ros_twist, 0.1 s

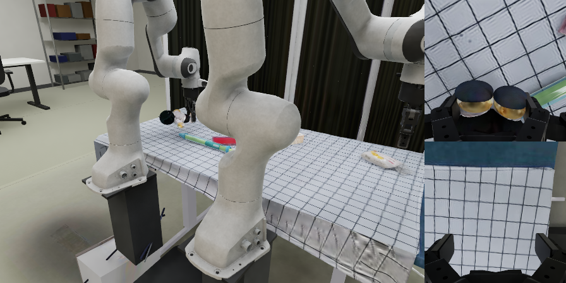R 371 -524 235, 0 0 -100, -100 -9 0, 85. L 443 357 94, -2 0 -100, -46 -89 1, 62. Camera -482 -571 520, 70 60 -39, 65 -76 0

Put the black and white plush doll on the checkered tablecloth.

right_twist: {linear: {x: 0.000, y: 0.000, z: 0.000}, angular: {x: 0.00, y: 0.00, z: 0.00}}
right_gripper: {position: 0.085}
left_twist: {linear: {x: -0.048, y: -0.102, z: 0.000}, angular: {x: -0.01, y: 0.01, z: -0.10}}
left_gripper: {position: 0.021}
